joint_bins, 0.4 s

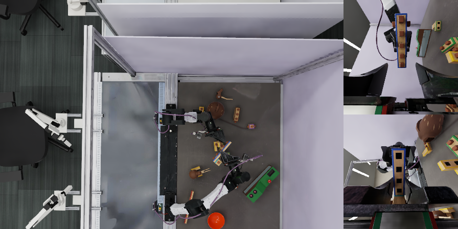R joints 33 124 98 2 -75 67, 323 100 234, -33 94 -9, 1 -10 -100, 31. L joints 2 83 22 79 72 73, 323 168 228, 33 -94 9, 1 -9 -100, 83. Camera 56 289 2009, -3 2 -100, 100 1 -3

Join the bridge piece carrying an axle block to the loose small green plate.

128 128 128 128 128 128 0 122 135 131 135 121 127 194
